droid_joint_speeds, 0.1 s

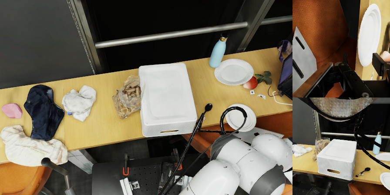R joints -44 58 -30 -95 97 107 -52, 409 -549 44, 80 17 -57, 55 13 82, 46. Camera 82 55 1188, 46 -2 -89, -5 -100 0

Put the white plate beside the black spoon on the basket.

[0.02, -0.02, -0.01, -0.03, 0.02, 0.02, -0.02, 0.48]
